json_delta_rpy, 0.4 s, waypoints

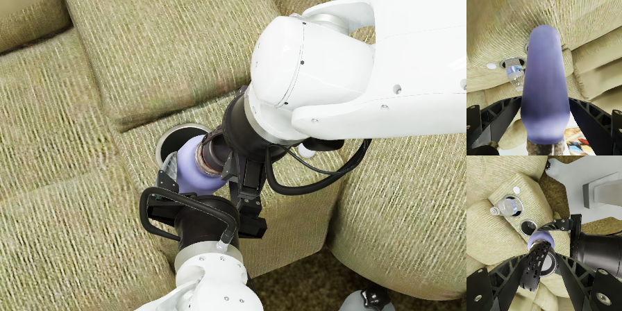R 416 -50 273, 20 27 -94, -93 35 -10, 49. L 439 -23 184, 91 -10 -41, 25 90 35, 72. Camera 84 13 1014, 40 -8 -91, -21 -98 0

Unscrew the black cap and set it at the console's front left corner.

{"right": {"position": {"x": -13.5, "y": -36.4, "z": 5.3}, "rotation": {"roll": 0.9, "pitch": -0.1, "yaw": -9.5}, "grip": 0.08}, "left": {"position": {"x": 82.6, "y": 5.7, "z": -0.2}, "rotation": {"roll": -10.6, "pitch": 12.1, "yaw": -2.7}, "grip": 0.39}}
